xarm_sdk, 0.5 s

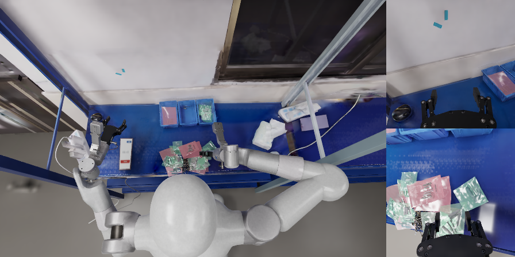R 332 -90 72, 31 30 -90, 12 -95 -28, 48. L 463 333 197, 93 -23 -27, -24 -97 -1, 71. Camera 37 -11 1163, 36 -1 -93, -3 -100 0
right.set_servo_cartesian([331.6, -90.1, 72.0, -162.9, -19.6, 1.3])
right.set_gripper_position(576)
left.set_servo_cartesian([463.1, 333.3, 197.0, -177.5, -74.1, -16.5])
left.set_gripper_position(850)

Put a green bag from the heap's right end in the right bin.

right.set_servo_cartesian([361.8, -92.1, 106.3, -162.2, -24.1, 4.2])
right.set_gripper_position(422)
